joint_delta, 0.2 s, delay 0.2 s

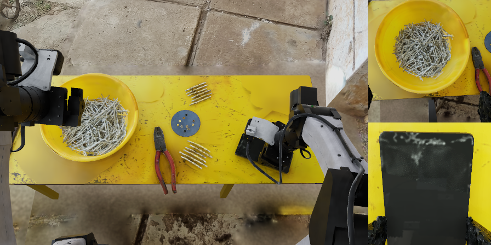R joints -2 99 63 -50 -15 -73, 309 -201 36, 6 25 -97, 94 -33 -3, 68. L joints 12 77 100 -85 7 11, 272 269 306, 47 -2 -88, -2 -100 1, 94. Camera 1 1 854, 42 3 -91, 8 -100 0

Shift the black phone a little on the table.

R580425453465493421459
